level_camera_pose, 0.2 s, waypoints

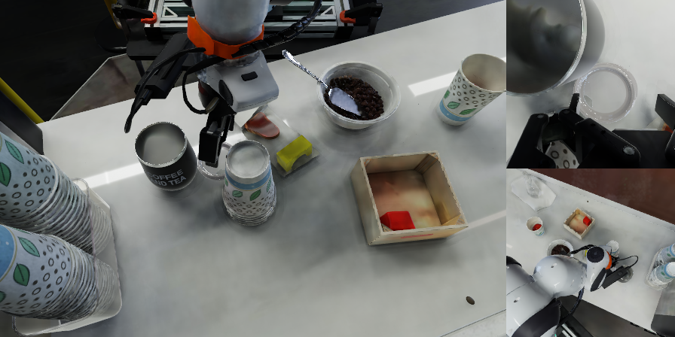R -68 500 302, -15 98 -15, 24 18 95, 83. Camera 532, -1 89 46, 100 2 0
R483625326485598485524518595083

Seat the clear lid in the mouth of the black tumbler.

R482629322484598486524518595084
